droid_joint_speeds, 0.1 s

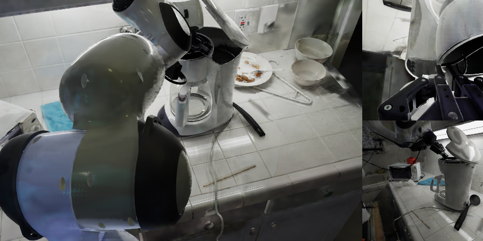R joints -62 -13 37 -124 -36 144 67, 547 -312 327, 30 -64 -71, 91 42 1, 12. Camera -209 3 908, 65 -21 -73, -31 -95 0

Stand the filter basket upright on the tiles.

[-0.01, 0.03, 0.02, 0.00, -0.06, 0.01, 0.07, 0.86]
